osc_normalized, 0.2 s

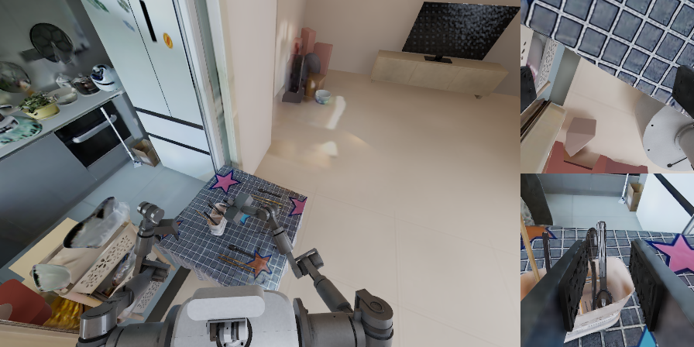R 639 126 243, 53 73 -43, 83 -55 11, 28. L 478 435 161, 0 0 -100, -1 -100 0, 94. Camera -47 -66 1257, 67 -3 -74, -5 -100 -1

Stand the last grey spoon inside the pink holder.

[-0.004, 0.001, 0.012, 0.003, 0.000, -0.001, 0.42, 0.000, 0.000, 0.000, 0.000, 0.000, 0.000, -1.00]
